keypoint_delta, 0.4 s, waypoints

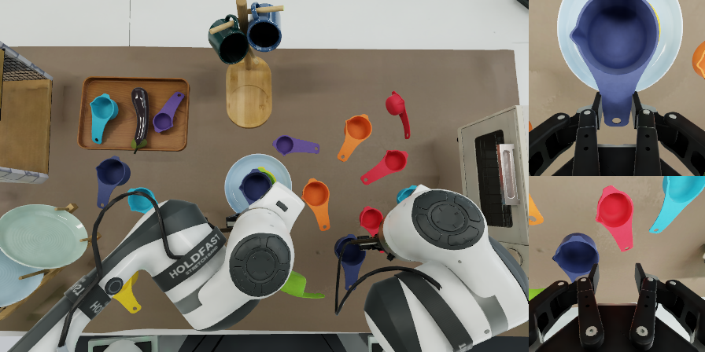R 278 628 -84, 21 96 -20, 98 -19 12, 50. L -12 645 -19, -2 99 13, 100 1 9, 34. Camera 753, 0 99 11, 100 0 0

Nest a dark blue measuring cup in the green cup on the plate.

R500500500500500500500500500 L503517504469500499536501505
